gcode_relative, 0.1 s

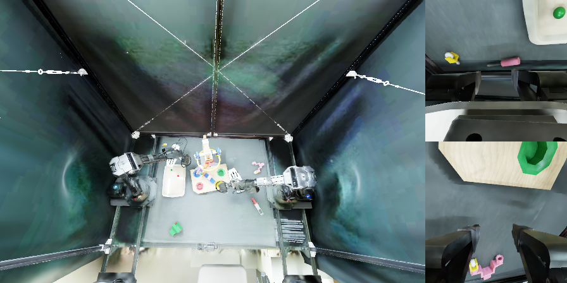R 95 -156 82, 45 -4 -89, 81 42 40, 35. L 230 315 84, 23 51 -83, -97 22 -13, 38. Camera -218 19 1240, 44 -2 -90, 1 -100 2

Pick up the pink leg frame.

T1 G91 G1 X3.3 Y-7.0 Z-1.3 A0.9 B0.9 C-3.9 S34.7
T2 G91 G1 X7.3 Y1.6 Z-1.8 A-1.6 B0.7 C3.7 S39.0
